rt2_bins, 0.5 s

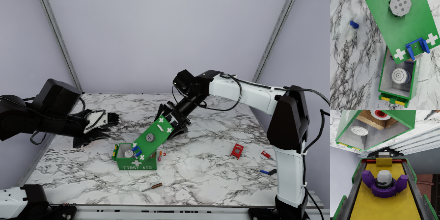R 233 3 208, -38 70 -60, -81 -57 -15, 84. L 179 190 238, 42 -54 -73, -91 -20 -37, 20. Camera -175 -1 643, 76 0 -65, 1 -100 1

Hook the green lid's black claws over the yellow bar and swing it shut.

0 128 128 127 129 128 129 142 128 128 128 128 127 128 204
